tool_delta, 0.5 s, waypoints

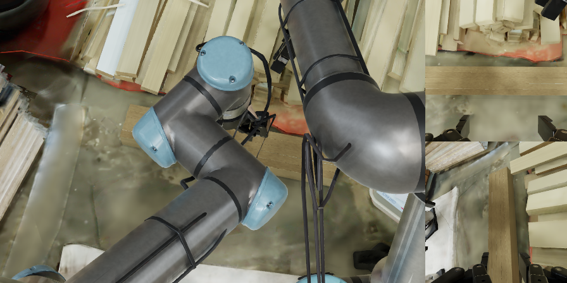R 128 1060 631, -45 77 -45, 18 57 80, 42. L 24 1047 478, 2 99 12, 98 0 -21, 88. Camera 1263, 0 92 40, 100 0 0

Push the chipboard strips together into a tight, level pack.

done
